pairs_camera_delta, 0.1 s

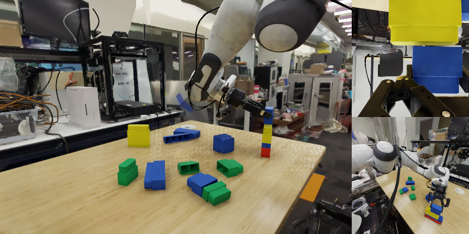R 363 -12 774, 82 48 -31, 45 -19 87, 63. Camera 316, -1 -98 -21

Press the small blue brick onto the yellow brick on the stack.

position x=+1 y=+8 z=+3 rotation rx=-1.4 ry=+1.0 rz=+0.2 grip=-40
